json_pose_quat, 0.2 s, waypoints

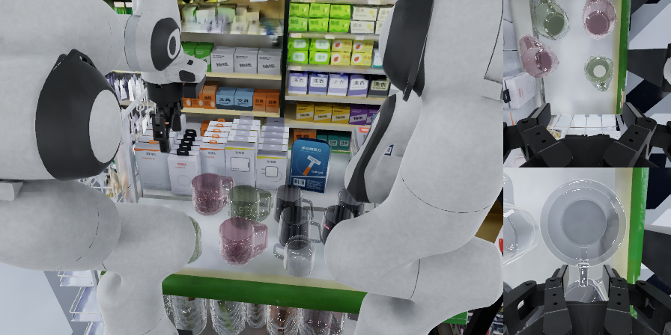R 301 -288 84, 1 0 -100, -100 4 -1, 41. L 336 233 328, 2 1 -100, -100 1 -2, 85. Camera -472 -45 838, 81 10 -58, 12 -99 0
{"right": {"position": [0.301, -0.288, 0.084], "rotation": [0.003, -0.691, 0.723, 0.000], "gripper": 0.041}, "left": {"position": [0.336, 0.233, 0.328], "rotation": [0.013, -0.702, 0.712, -0.004], "gripper": 0.085}}

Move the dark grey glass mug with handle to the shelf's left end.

{"right": {"position": [0.304, -0.291, 0.082], "rotation": [0.001, -0.691, 0.722, 0.001]}}
